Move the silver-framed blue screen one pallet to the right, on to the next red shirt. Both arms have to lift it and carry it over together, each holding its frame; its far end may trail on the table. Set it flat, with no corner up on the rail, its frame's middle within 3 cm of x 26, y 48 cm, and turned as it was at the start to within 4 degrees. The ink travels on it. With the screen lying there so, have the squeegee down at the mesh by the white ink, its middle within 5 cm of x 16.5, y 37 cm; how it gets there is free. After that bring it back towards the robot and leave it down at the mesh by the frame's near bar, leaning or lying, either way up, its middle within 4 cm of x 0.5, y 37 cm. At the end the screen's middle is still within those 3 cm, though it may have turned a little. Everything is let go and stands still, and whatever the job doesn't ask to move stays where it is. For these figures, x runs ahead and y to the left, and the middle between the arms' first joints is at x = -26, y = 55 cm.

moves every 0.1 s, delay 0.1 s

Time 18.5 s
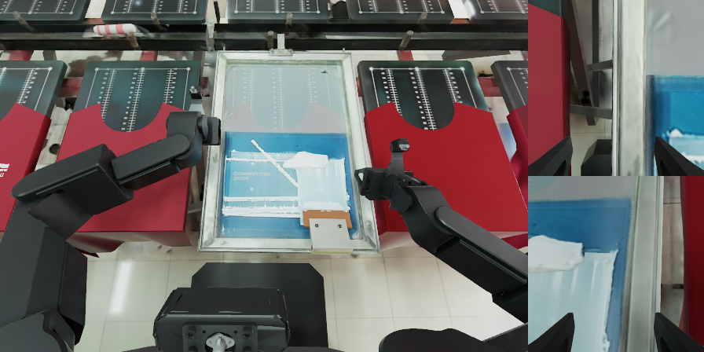C569 R564655308485572568599514508055e628606231 L459660341501592540600500499058e397614287

R473499454510501499500 L497494497e495489502
R475500465506499502500 L499494497e496487503
R478504463504499503500 L498492499
R483499465509503501500 L499494498
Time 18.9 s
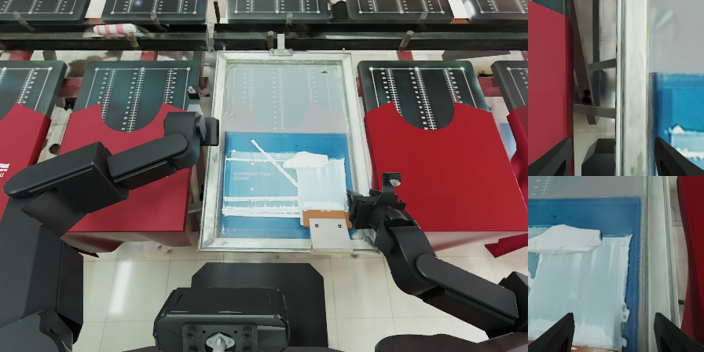C569 R558652297490558581599509506055e625614227 L458659341501592540600500499058e396612288

R477507458504501503500 L499497497
R475506461504500505500e486532477 L499497497
R484503466504502504500e487528471 L499497497
R485508467501502505500 L499497497e497492502
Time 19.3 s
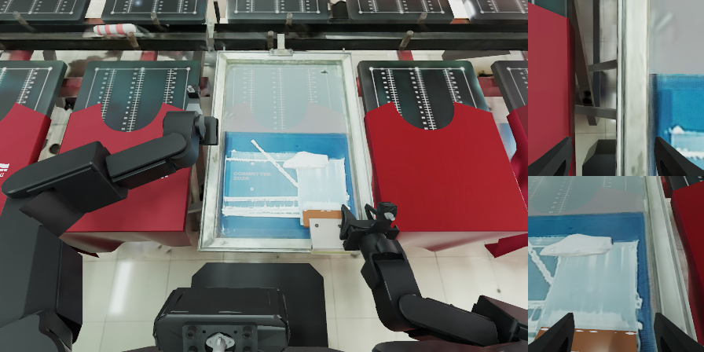C569 R551652285491549587599511503055e621623221 L458659341501592540600500499058e395611288

R489504474502502504500 L499496497e497491502
R491503479501501503500 L498495500
R492502482501501502500 L500497500
R494502485500501502500e493509476
